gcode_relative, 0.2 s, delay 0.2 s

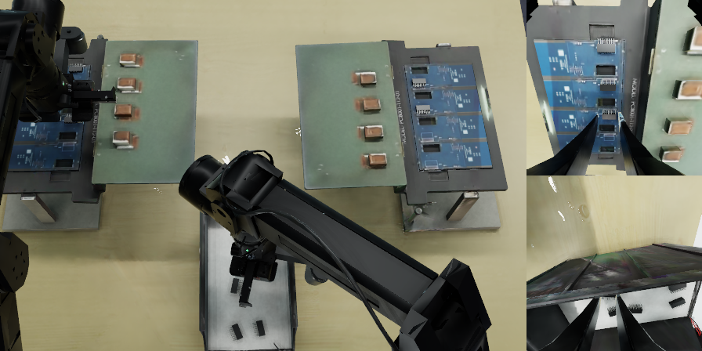R 259 -20 88, -3 -9 -100, -97 22 1, 19. L 472 266 129, 15 1 -99, 0 -100 -1, 30. Camera 2 -23 958, 41 0 -91, -2 -100 -1

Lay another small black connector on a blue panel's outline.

T1 G91 G1 X8.0 Y-11.2 Z28.7 A0.6 B-0.3 C5.3 S6.3
T2 G91 G1 X-16.4 Y-13.3 Z17.4 A-0.8 B0.4 C5.4 S30.2
